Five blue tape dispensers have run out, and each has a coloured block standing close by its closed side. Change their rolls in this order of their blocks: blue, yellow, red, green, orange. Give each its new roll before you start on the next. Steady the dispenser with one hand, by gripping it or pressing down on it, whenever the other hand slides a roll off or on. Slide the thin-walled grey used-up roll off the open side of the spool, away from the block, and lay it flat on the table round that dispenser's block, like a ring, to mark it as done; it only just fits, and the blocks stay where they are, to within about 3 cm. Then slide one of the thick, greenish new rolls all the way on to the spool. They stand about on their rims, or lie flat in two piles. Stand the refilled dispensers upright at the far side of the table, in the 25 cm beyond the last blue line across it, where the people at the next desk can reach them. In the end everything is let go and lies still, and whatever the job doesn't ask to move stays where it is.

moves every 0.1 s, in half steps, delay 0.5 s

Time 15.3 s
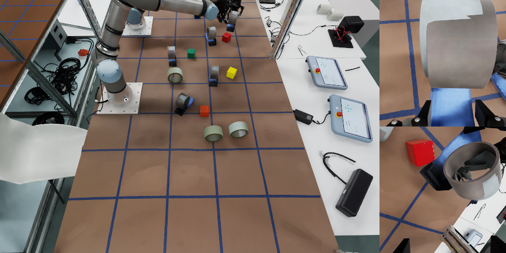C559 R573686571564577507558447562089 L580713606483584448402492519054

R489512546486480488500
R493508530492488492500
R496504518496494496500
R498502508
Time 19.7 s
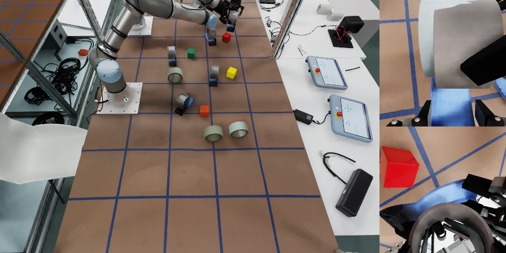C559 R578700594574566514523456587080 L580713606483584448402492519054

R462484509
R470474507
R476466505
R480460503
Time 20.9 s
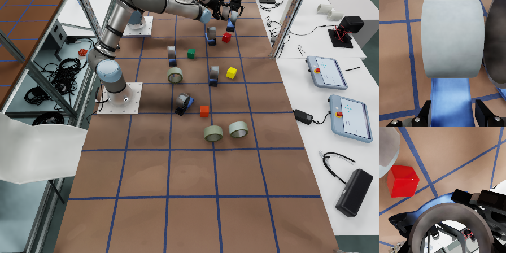C559 R567694597574566514523456587080 L580713606483584448402492519053

R483458526
R483458526
R483458526
R483458526
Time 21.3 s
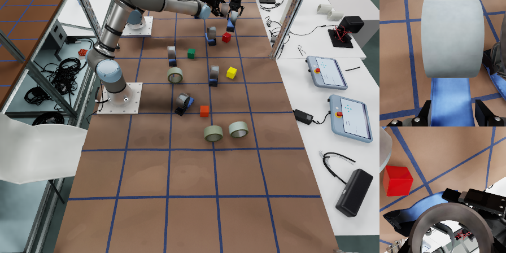C559 R565690600574566514523456587080 L580713606483584448402492519053

R487466520
R490474512
R494482506
R496488502
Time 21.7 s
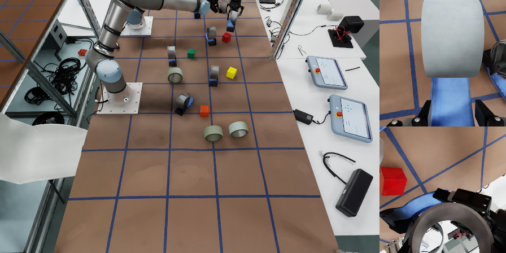C559 R563685604574566514523456587080 L580713606483584448402492519053

R498492500
R498494500
R498494500
R500496500
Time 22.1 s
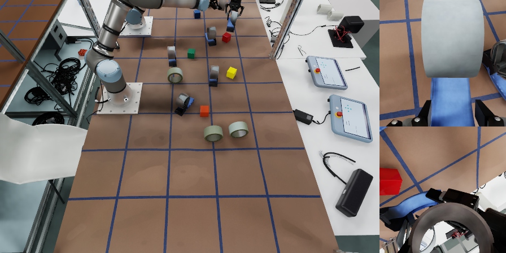C559 R561682606574566514523456587080 L580713606483584448402492519053

hold
hold
hold
hold
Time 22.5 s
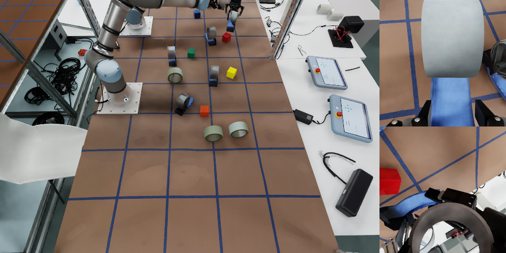C559 R561681607574566514523455587080 L580713606483584448402492519053

hold
R500506506502500504490
R497520524508500508490
R493540552518500518490
R484568586531500529490
R475592619543502543490
R460612647554506557490
R442626668560510570490
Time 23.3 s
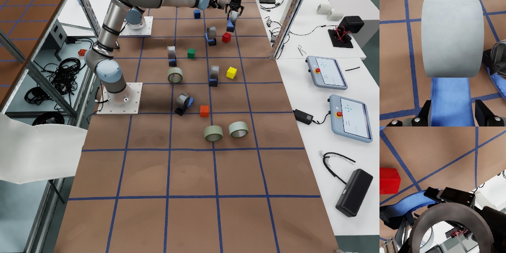C559 R561680607574566515523455586080 L580713606483584448402492519053

R425634680564514582490
R405636687565518592490
R389632685563522602490
R375622677557526609490
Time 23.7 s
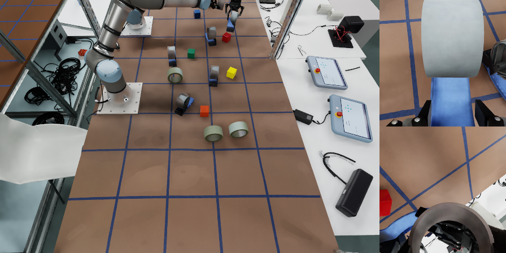C559 R559686616567571522528448581080 L580713606483584448402492519053

R366608664551528613490
R364590648543530613490
R367574630535528611490
R377556609529526603490
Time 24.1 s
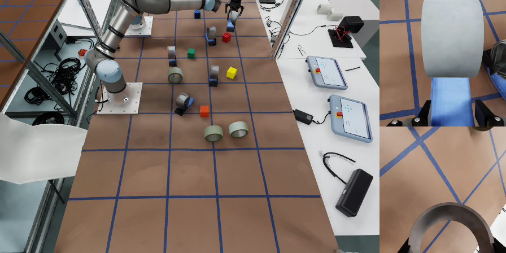C559 R552701637544581540550441564080 L580713606483584448402492519053

R390542589523522593490
R410530568516518578490
R433520548510514558490
R457514529505508538490
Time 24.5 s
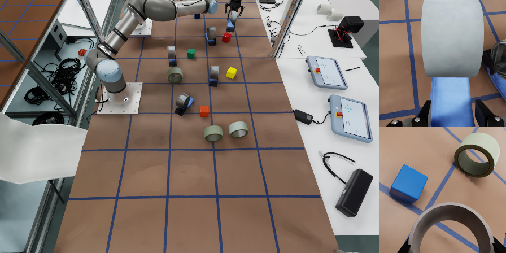C559 R537714657512582556579459544080 L580713606483584448402492519053

R474510517503504522490
R486508508500502512490
R492508504
R494508502
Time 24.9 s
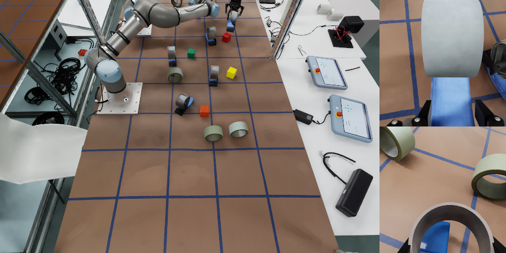C559 R524720668486575564594489533080 L580713606483584448402492519053

R496506502
R496506500
R498504500
hold
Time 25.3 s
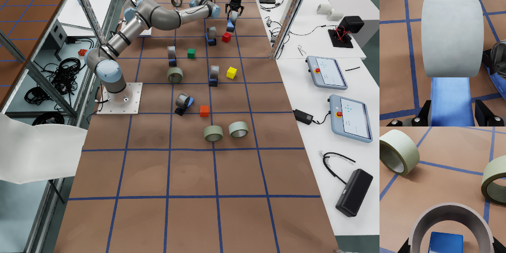C559 R520720671479572566595500530080 L580713606483584448402492519053

hold
hold
R498508500
R496514500498500498490
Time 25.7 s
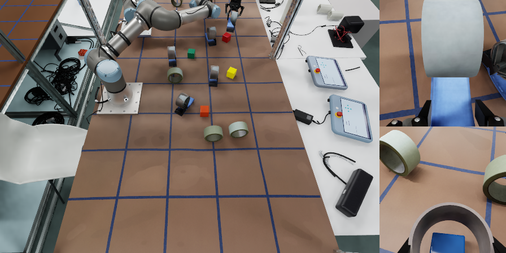C559 R519721671478572566595501530080 L580713606483584448402492519053

R498522500
R498528500
R500532500
R500534500
R502536500
R502536500
R502536500
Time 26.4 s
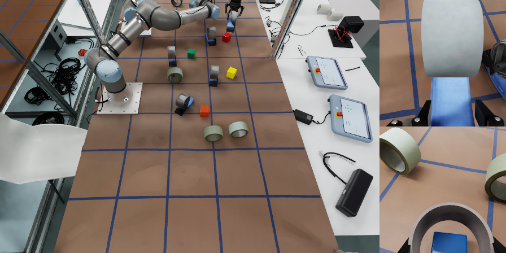C559 R519723671479573565595501530080 L580713606483584448402492519053

R502536500
R502536500
R502538500
R502534500
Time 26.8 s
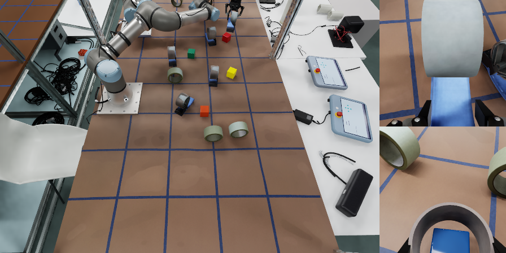C559 R518727671479573565595501530080 L580713606483584448402492519053

R502532498
R502524498
R502520498
R502514500500500500514
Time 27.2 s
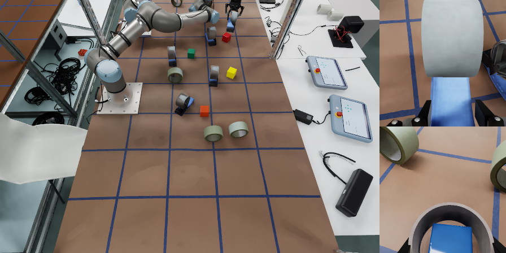C559 R518731671479573565595501530080 L580713606483584448402492519053

R504508500500500500509
R504504500500500500509
R504500500500500500509
R504498500500500500509
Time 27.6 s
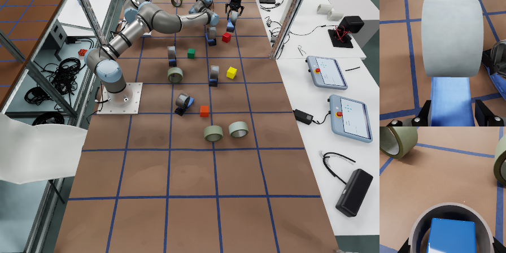C559 R518735671479573565595501530080 L580713606483584448402492519053

hold
R504488500
R502476498
R502468498
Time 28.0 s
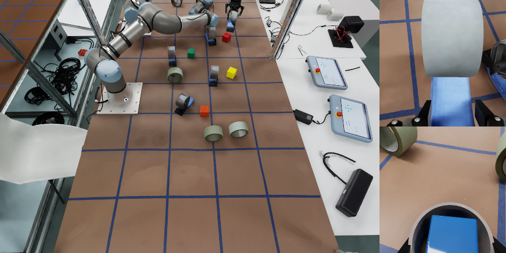C559 R518736671479573565595501530084 L580713606483584448402492519053

R500458500
R502450500
R500450500
R500448500
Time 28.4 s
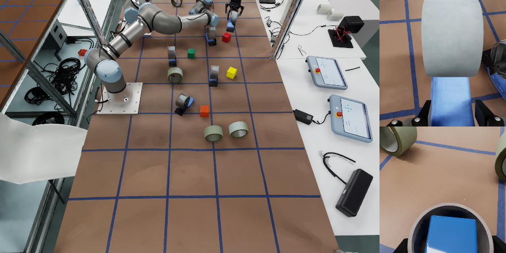C559 R518736671478573565595501530088 L580713606483584448402492519053

R500446500
R500448494
R498452486
R495454478
